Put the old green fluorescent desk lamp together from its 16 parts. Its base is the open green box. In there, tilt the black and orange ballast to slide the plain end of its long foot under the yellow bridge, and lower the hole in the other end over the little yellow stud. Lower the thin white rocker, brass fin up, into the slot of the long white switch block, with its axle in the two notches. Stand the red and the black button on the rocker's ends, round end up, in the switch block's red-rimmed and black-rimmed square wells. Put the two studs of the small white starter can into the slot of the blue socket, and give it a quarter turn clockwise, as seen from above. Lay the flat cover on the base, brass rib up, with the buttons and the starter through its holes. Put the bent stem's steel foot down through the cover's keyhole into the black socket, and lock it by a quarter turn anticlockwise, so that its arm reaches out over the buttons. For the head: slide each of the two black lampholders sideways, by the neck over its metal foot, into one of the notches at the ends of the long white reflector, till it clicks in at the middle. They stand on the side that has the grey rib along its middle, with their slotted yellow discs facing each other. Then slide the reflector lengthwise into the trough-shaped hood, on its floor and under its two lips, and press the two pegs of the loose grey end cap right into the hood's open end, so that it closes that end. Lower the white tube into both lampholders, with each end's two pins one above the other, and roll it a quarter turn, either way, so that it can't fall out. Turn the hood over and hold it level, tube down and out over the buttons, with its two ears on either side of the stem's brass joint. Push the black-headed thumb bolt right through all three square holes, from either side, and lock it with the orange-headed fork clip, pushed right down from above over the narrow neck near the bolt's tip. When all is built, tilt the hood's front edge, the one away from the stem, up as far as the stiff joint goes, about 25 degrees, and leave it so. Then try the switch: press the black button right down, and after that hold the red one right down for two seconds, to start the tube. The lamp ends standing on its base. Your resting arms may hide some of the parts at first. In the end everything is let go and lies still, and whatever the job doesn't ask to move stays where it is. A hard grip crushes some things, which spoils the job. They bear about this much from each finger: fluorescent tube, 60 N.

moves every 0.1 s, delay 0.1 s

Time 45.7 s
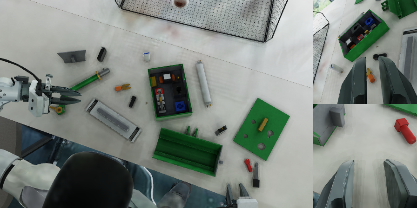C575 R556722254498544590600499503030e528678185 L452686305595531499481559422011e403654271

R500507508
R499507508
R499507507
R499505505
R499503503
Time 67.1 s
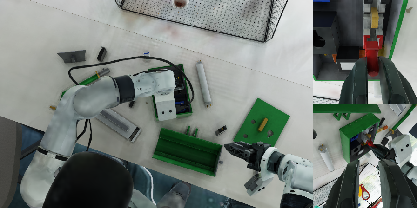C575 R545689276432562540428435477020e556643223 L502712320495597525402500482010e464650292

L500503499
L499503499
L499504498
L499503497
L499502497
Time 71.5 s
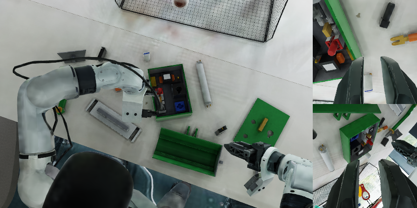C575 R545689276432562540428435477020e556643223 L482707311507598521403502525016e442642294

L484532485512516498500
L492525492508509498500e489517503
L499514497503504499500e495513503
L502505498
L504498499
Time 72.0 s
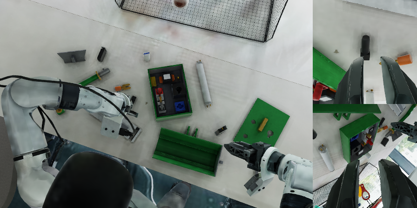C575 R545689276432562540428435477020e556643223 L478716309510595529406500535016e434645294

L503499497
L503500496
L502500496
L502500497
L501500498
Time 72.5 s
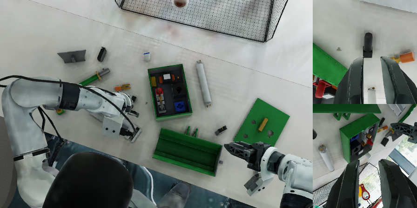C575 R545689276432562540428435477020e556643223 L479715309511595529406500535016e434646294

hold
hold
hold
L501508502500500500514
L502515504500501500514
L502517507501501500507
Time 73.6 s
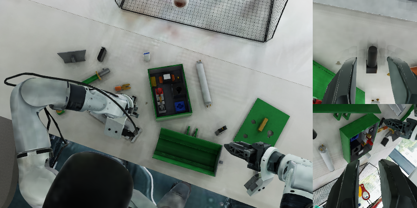C575 R545689276432562540428435477020e556643223 L480723310512595528407500537029e437650295

L500508504
L499508505
L499506504
L499503503
L499501502
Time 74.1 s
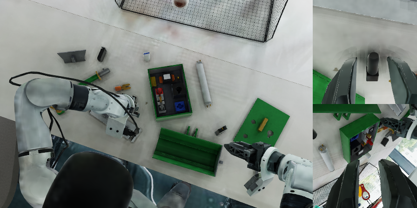C575 R545689276432562540428435477020e556643223 L480725311512595528407500537029e438652295

L499501502
L499501501
L499501501
hold
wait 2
L499500501500500500471
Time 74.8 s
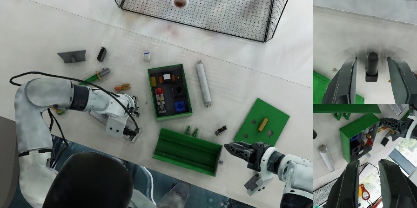C575 R545689276432562540428435477020e556643223 L480725311512595529407500536029e438652295

L499500501500500500471
L500500499499500500486
L500500499499500500491
L500500499499500500491
L500500499500500500491
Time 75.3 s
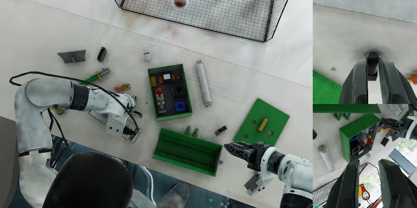C575 R545689276432562540428435477020e556643223 L480725312511595529407500536010e438652295

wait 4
L500498500
L500497500
L500496500
L500494501
L501488501
L501482501
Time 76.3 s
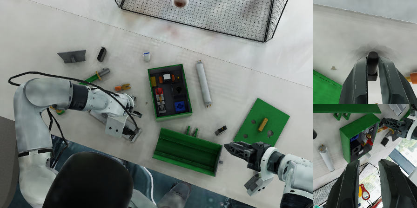C575 R545689276432562540428435477020e556643223 L480723312511595529407500536010e436651295

L505481499492492492491
L507484498483483485491
L512486497477477480491
L515485497476475479491
L517485496476475479491
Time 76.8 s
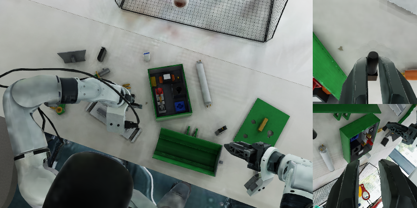C575 R545689276432562540428435477020e556643223 L482717310526596508404526505010e432650294

L519483497476475479491
L521483497476475479491
L522483498477474478491
L522483499477474478491
L522483500477474478491
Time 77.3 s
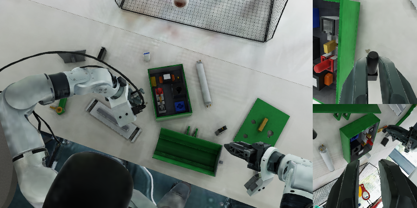C575 R545689276432562540428435477020e556643223 L489713308551586492419544461010e428653293

L523482501477474478491e490515497
L523482501477473478491e490516496
L523481501477474479491
L523480499478475478491
L521482500477474478491
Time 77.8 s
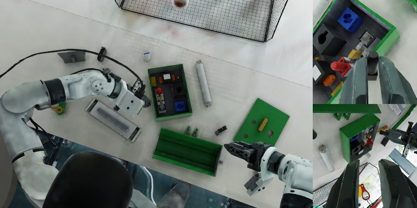C575 R545689276432562540428435477020e556643223 L498708307577563491457541420010e424660291

L519484500477474479491
L517486501477474479491
L515489501477475479491
L513494501480477480491
L512497500482480481491
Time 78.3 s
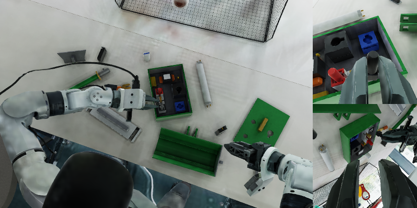C575 R545689276432562540428435477020e556643223 L503707307592538508502514401010e422667289

L509498501488485486491
L506498502491490489491
L504496503496495493491
L502495503499497496491
L502494503
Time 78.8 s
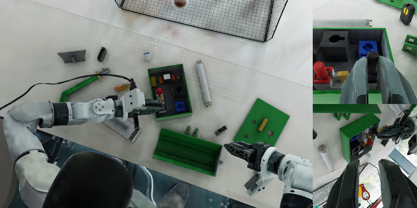C575 R545689276432562540428435477020e556643223 L505708308594528517518500402010e422673287

L502495501
L502495500
L502494500
L502495499
L501497499
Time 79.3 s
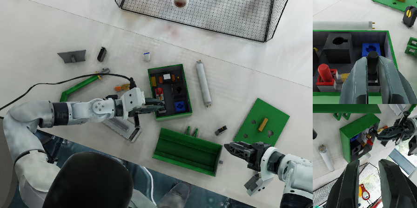C575 R545689276432562540428435477020e556643223 L506707308595527518519500402010e422673287

hold
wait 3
L500502500500501500491
L500504500500503500491
L500505501500503501491
L500506501500503501491
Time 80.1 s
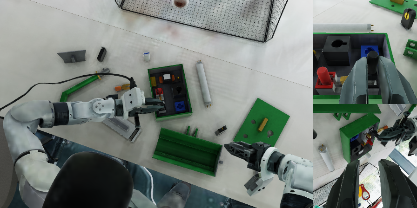C575 R545689276432562540428435477020e556643223 L506707308595526516517500401010e422673287

L500504501
L500503501
L500502500
hold
hold
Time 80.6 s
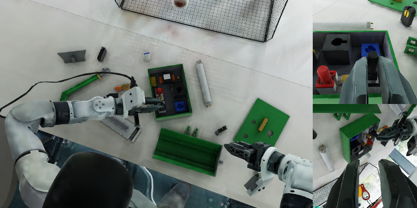C575 R545689276432562540428435477020e556643223 L506708308595526515515500401010e423674288

hold
L500502500
L499503500
L499503499
L499503499
L500504499
L499504499
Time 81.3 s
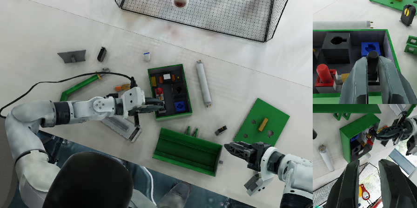C575 R545689276432562540428435477020e556643223 L506709308595526515515500401010e423674287

L498504499
L497504499
L497503500
L497503501
L498503502
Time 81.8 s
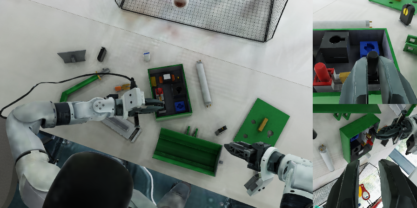C575 R545689276432562540428435477020e556643223 L506709308596525514515500401010e423675287

L499503502
L500503502
L501504500
L500503499
L500504498
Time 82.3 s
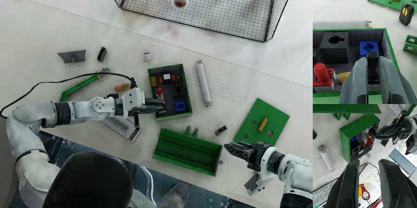C575 R545689276432562540428435477020e556643223 L506709308596525514514500401010e423675287

L499504497
L497504497
L496504498
L496504499
L497505500
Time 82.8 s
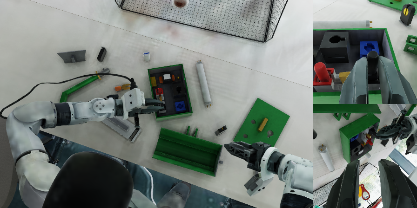C575 R545689276432562540428435477020e556643223 L506709308596525515515500401010e423675287

L498507500
L499508501
L500508501
L500506501
L500504500
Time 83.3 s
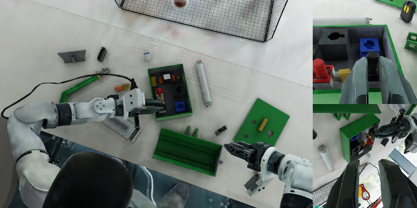C575 R545689276432562540428435477020e556643223 L506711308596526514515499401010e423676287

L500502500
hold
hold
hold
hold
hold
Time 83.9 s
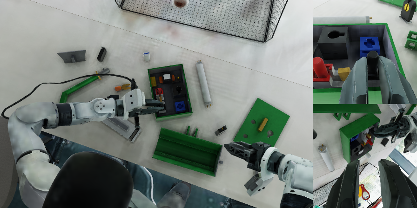C575 R545689276432562540428435477020e556643223 L506712308595526514515499401010e424676287

hold
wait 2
L500500500500501500514
L500500500500501500506
hold
hold
